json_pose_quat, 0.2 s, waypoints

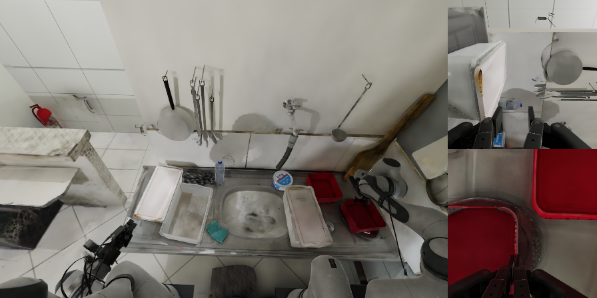R 504 -715 69, -4 -2 -100, 99 9 -4, 4. L 284 475 197, 92 -40 1, -1 0 100, 40. Camera -75 52 1162, 65 1 -76, 2 -100 1
{"right": {"position": [0.504, -0.715, 0.069], "rotation": [0.007, -0.673, -0.739, 0.019], "gripper": 0.004}, "left": {"position": [0.284, 0.475, 0.197], "rotation": [0.595, 0.589, 0.383, 0.391], "gripper": 0.040}}

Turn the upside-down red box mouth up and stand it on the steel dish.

{"right": {"position": [0.510, -0.711, 0.070], "rotation": [0.008, -0.670, -0.742, 0.005], "gripper": 0.000}, "left": {"rotation": [0.595, 0.589, 0.383, 0.390]}}
